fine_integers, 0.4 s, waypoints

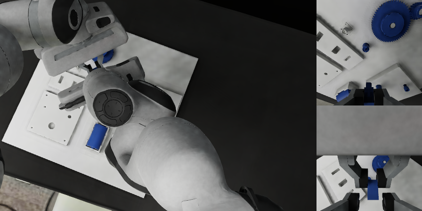R 509 163 96, 37 34 -87, 68 -73 0, 27. L 531 180 101, -39 -36 -85, 68 -73 0, 11. Camera 268 -56 1109, 21 6 -98, 28 -96 0
50938,16265,9570,-26664,-10505,-7178,2739,53063,17984,10089,26429,10466,-7599,1075

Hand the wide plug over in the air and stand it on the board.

50814,16120,9692,-26714,-10366,-7090,114,53024,17972,10093,26424,10462,-7626,0
